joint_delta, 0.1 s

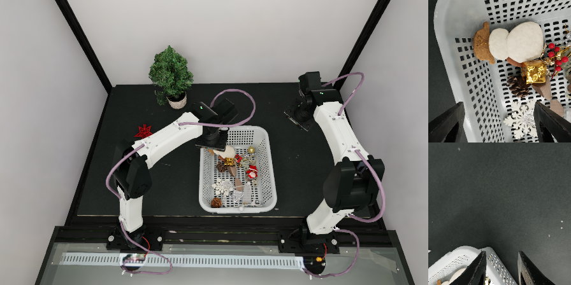R joints 5 94 89 -60 0 45, 390 -269 200, 43 4 -90, -57 -76 -31, 26. L joints -46 111 103 -71 -9 -35, 305 28 153, 24 -3 -97, -18 -98 -1, 57. Camera -182 -16 941, 54 4 -84, 2 -100 -4

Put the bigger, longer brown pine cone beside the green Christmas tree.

R500500500500500500499 L471542508477479420501
